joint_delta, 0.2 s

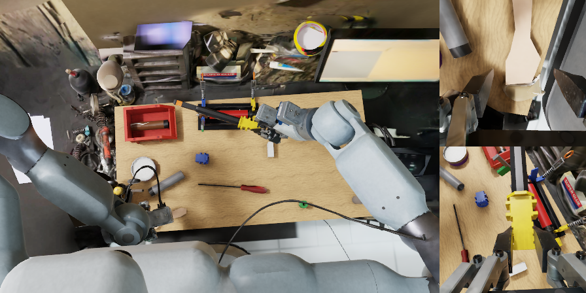R joints -50 3 -4 112 40 -24 -45, 368 -272 366, 20 49 -85, 92 -38 -1, 23. L joints -20 -79 109 -128 -116 30 -53, 132 46 221, 1 -1 -100, -98 -19 -1, 68. Camera 145 -157 1460, 16 -1 -99, -7 -100 0

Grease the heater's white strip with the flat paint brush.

R500500500500500500500477 L500503503497502499500501
